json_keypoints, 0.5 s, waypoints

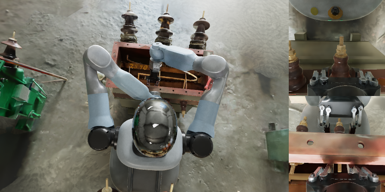R 347 -3 582, -54 6 -84, 2 100 5, 32. L 267 -2 566, 26 3 -96, 3 100 4, 53. Camera -42 33 1701, 30 1 -95, 7 -100 2
{"right": {"points": [412.2, -9.5, 682.1, 346.6, -28.8, 580.1, 347.6, 23.2, 582.9]}, "left": {"points": [235.7, -5.3, 681.5, 268.2, 35.0, 567.2, 266.3, -38.4, 564.3]}}

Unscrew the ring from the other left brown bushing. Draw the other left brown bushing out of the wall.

{"right": {"points": [407.2, -9.8, 676.9, 341.4, -29.3, 575.1, 342.5, 22.5, 577.7]}, "left": {"points": [236.4, -5.6, 676.6, 268.8, 34.9, 562.3, 266.7, -39.0, 559.4]}}
